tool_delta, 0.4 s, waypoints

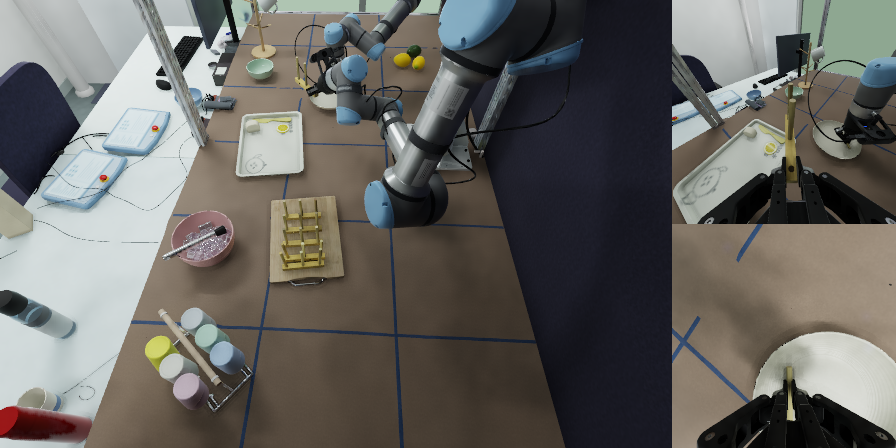R 13 995 1437, 10 99 7, -81 12 -57, 8. L -89 767 1137, -46 64 61, 80 0 60, 18. Camera 1015, -1 82 57, 100 1 0

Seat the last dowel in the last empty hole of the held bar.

R500499493500501500492 L500500500500499500482
